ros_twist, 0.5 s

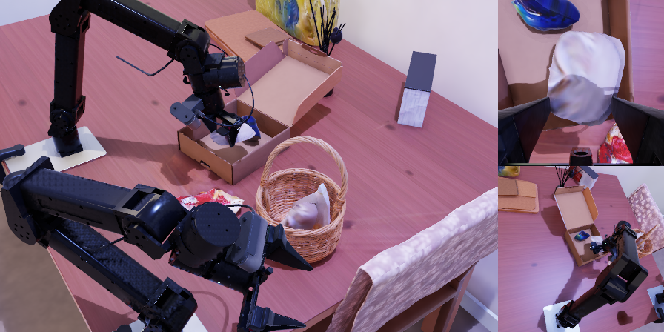R 166 -453 199, 74 -50 -46, 63 75 19, 88. L 308 76 83, 22 -6 -97, 15 -98 9, 68. Camera -141 -849 854, 37 67 -64, 87 -49 0

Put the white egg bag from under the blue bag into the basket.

right_twist: {linear: {x: 0.000, y: 0.000, z: 0.000}, angular: {x: 0.00, y: 0.00, z: 0.00}}
right_gripper: {position: 0.088}
left_twist: {linear: {x: 0.000, y: -0.002, z: 0.041}, angular: {x: 0.00, y: 0.00, z: 0.00}}
left_gripper: {position: 0.063}
